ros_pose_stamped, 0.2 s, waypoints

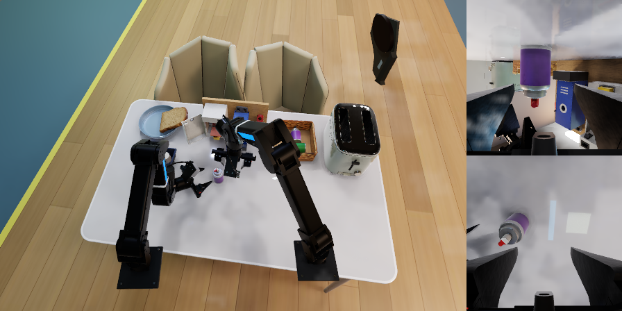R 377 -27 132, -2 8 -100, -23 -97 -7, 69. L 373 92 56, 44 -83 -34, 88 47 -3, 73. Camera -191 -28 1101, 54 0 -84, -4 -100 -3
right_pose: {position: {x: 0.3768, y: -0.0266, z: 0.1319}, orientation: {x: -0.993, y: 0.114, z: 0.015, w: 0.038}}
right_gripper: {position: 0.0693}
left_pose: {position: {x: 0.3728, y: 0.0923, z: 0.0560}, orientation: {x: 0.413, y: 0.707, z: -0.305, w: 0.486}}
left_gripper: {position: 0.0726}

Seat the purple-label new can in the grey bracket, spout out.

right_gripper: {position: 0.0699}
left_pose: {position: {x: 0.3691, y: 0.0855, z: 0.0546}, orientation: {x: 0.415, y: 0.696, z: -0.309, w: 0.499}}
left_gripper: {position: 0.0735}
